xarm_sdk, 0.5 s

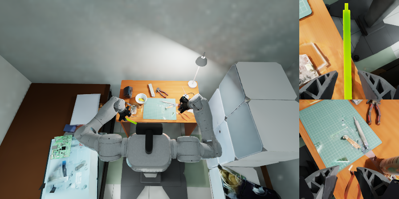R 409 -239 135, 27 39 -88, 82 -58 0, 31. L 347 211 32, -9 -19 -98, -90 43 0, 33. Camera -180 -24 1301, 50 3 -87, 3 -100 -2
right.set_servo_cartesian([409.1, -238.5, 135.4, -179.8, -28.3, 54.7])
right.set_gripper_position(339)
left.set_servo_cartesian([347.1, 210.8, 32.5, 180.0, -12.2, -115.7])
left.set_gripper_position(353)

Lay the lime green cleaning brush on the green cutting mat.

right.set_servo_cartesian([409.3, -238.3, 135.2, -179.8, -28.3, 54.6])
right.set_gripper_position(341)
left.set_servo_cartesian([346.8, 212.3, 29.8, 179.7, -12.0, -115.4])
left.set_gripper_position(296)
